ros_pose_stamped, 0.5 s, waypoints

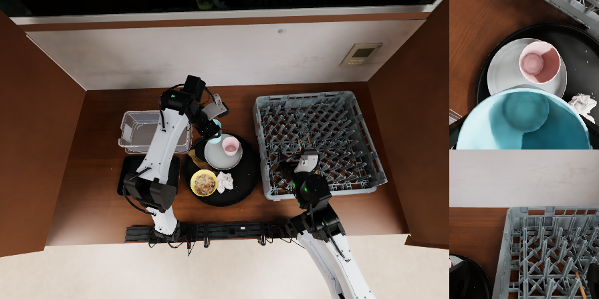R 262 -216 261, 97 3 -24, 2 -100 -2, 91. L 375 65 238, 11 -40 -91, -86 -50 12, 75. Camera 35 25 895, 36 0 -93, -4 -100 -1
right_pose: {position: {x: 0.2617, y: -0.2160, z: 0.2607}, orientation: {x: -0.788, y: -0.003, z: -0.616, w: 0.015}}
right_gripper: {position: 0.0913}
left_pose: {position: {x: 0.3751, y: 0.0648, z: 0.2385}, orientation: {x: 0.855, y: -0.475, z: 0.146, w: 0.151}}
left_gripper: {position: 0.0749}

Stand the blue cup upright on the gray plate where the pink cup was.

right_pose: {position: {x: 0.2625, y: -0.2201, z: 0.2487}, orientation: {x: -0.793, y: 0.003, z: -0.609, w: 0.001}}
right_gripper: {position: 0.0924}
left_pose: {position: {x: 0.3810, y: 0.0708, z: 0.1945}, orientation: {x: 0.838, y: -0.521, z: 0.136, w: 0.091}}
left_gripper: {position: 0.0347}
